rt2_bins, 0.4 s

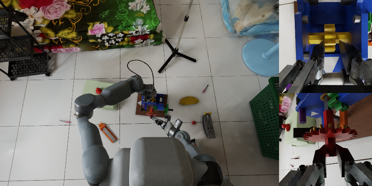R 335 -45 146, 57 62 -54, -6 -63 -78, 17. L 467 -44 164, -7 -39 -92, -99 13 2, 23. Camera 59 51 1515, 32 0 -95, 0 -100 0

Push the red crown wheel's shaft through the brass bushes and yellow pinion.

0 133 128 129 128 128 128 248 128 131 134 128 128 128 200
